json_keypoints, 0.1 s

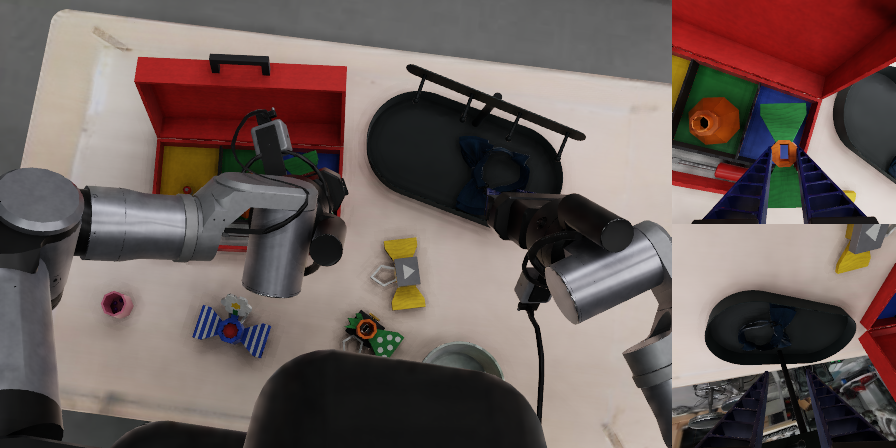R 407 -180 133, 37 25 -89, -15 97 21, 41. L 393 85 83, 44 0 -90, 39 -90 19, 27. Camera 137 10 1222, 18 2 -98, 14 -99 0
{"right": {"points": [362.4, -210.5, 240.3, 411.7, -209.7, 126.8, 402.8, -150.8, 139.7]}, "left": {"points": [340.3, 85.1, 190.4, 402.4, 64.2, 87.1, 383.9, 106.3, 78.1]}}

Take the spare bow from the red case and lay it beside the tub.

{"right": {"points": [352.7, -206.2, 245.9, 399.8, -193.6, 132.0, 387.9, -136.0, 150.1]}, "left": {"points": [330.2, 94.6, 198.3, 385.4, 75.2, 93.0, 376.0, 91.8, 87.0]}}
